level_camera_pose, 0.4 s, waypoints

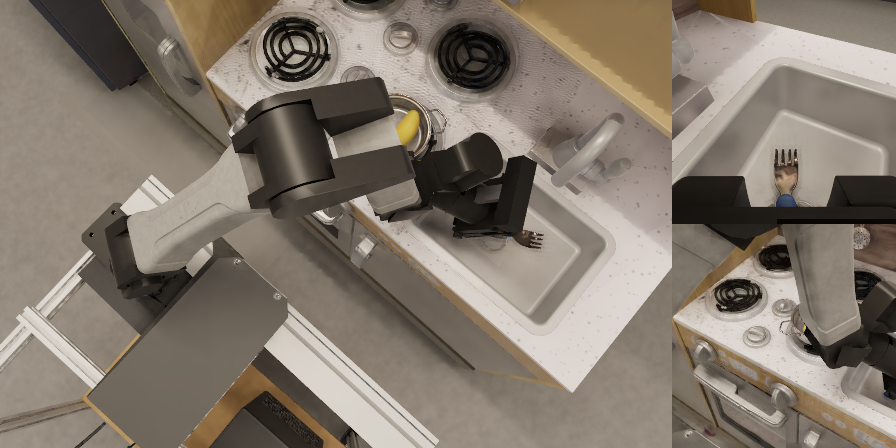R 247 870 162, 83 50 -25, -27 -2 -96, 17. Camera 884, 0 98 19, 100 0 0
R562717290583550475473498404017

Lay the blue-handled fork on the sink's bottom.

R562717289583548473470498405000
